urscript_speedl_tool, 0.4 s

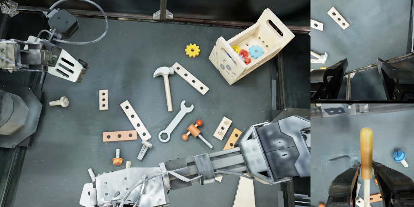R -88 601 -77, -2 98 -22, -99 1 15, 18. L -225 545 281, 18 90 41, -86 -5 51, 60. Camera 711, 0 96 29, 100 0 0

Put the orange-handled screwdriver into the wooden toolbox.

speedl(in_tool([-0.067, -0.055, -0.082, -0.07, 0.03, 0.17]), a=5) # right
rq_move(234) # right
speedl(in_tool([0.000, 0.000, 0.000, 0.00, 0.00, 0.00]), a=5) # left
rq_move(0) # left
